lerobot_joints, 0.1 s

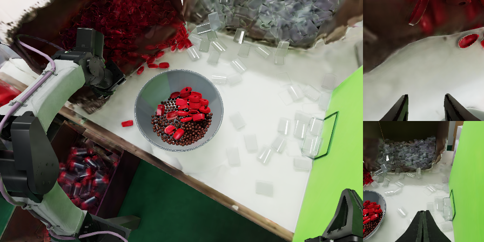R joints 17 43 74 -50 16 5, 234 -208 420, 95 0 -31, 0 -100 0, 0. L joints 15 113 83 -42 7 -43, 433 324 86, 34 -3 -94, 79 -54 30, 34. Camera 153 1 752, 32 12 -94, 33 -94 -1
{"right_j1.pos": 16.6, "right_j2.pos": 43.0, "right_j3.pos": 74.2, "right_j4.pos": -50.0, "right_j5.pos": 15.6, "right_j6.pos": 5.2, "right_grip.pos": 0, "left_j1.pos": 14.9, "left_j2.pos": 112.6, "left_j3.pos": 83.2, "left_j4.pos": -41.5, "left_j5.pos": 6.5, "left_j6.pos": -43.5, "left_grip.pos": 38}

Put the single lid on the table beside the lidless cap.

{"right_j1.pos": 16.6, "right_j2.pos": 43.0, "right_j3.pos": 74.2, "right_j4.pos": -50.0, "right_j5.pos": 15.6, "right_j6.pos": 5.2, "right_grip.pos": 0, "left_j1.pos": 12.8, "left_j2.pos": 125.7, "left_j3.pos": 104.2, "left_j4.pos": -53.6, "left_j5.pos": 5.8, "left_j6.pos": -9.7, "left_grip.pos": 41}
